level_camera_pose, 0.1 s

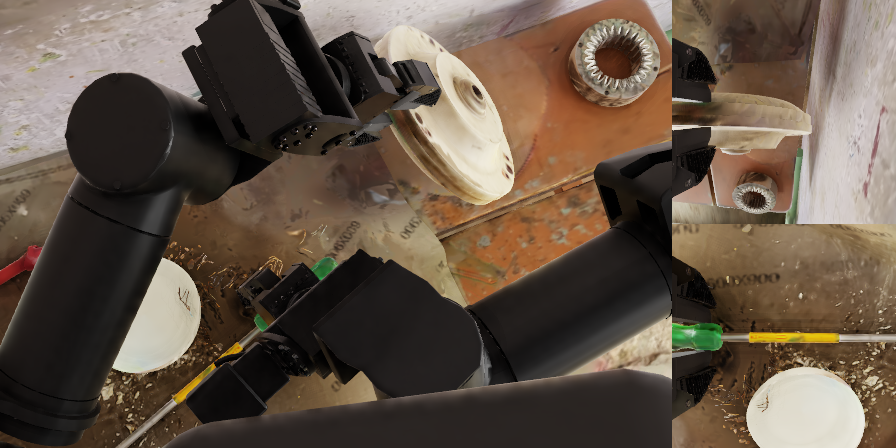R -66 863 85, -28 96 7, -64 -24 73, 25. L 57 727 263, 42 88 21, 79 -47 39, 23. Camera 891, 0 98 21, 100 0 0
R484716271472596507436476573025 L514682316542588521579453539023

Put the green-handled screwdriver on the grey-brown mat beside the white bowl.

R483717270471596507437476573005 L514682316542588521579453539009
